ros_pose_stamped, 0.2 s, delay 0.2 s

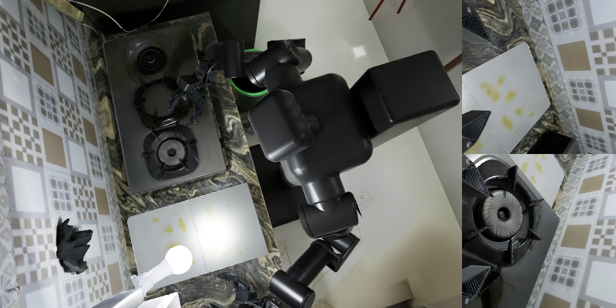R 336 -271 277, 68 39 -62, 50 -87 1, 86. L 380 368 250, 68 -41 -61, -52 -85 0, 86. Camera 256 168 1394, -7 -21 -97, -96 30 0
right_pose: {position: {x: 0.3363, y: -0.2710, z: 0.2771}, orientation: {x: -0.868, y: -0.236, z: -0.424, w: 0.109}}
right_gripper: {position: 0.0857}
left_pose: {position: {x: 0.3800, y: 0.3685, z: 0.2504}, orientation: {x: 0.863, y: -0.244, z: 0.427, w: 0.120}}
left_gripper: {position: 0.0860}

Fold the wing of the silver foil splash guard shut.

right_pose: {position: {x: 0.3269, y: -0.2460, z: 0.2759}, orientation: {x: -0.857, y: -0.275, z: -0.416, w: 0.129}}
right_gripper: {position: 0.0771}
left_pose: {position: {x: 0.3786, y: 0.3464, z: 0.2374}, orientation: {x: 0.860, y: -0.272, z: 0.414, w: 0.128}}
left_gripper: {position: 0.0768}
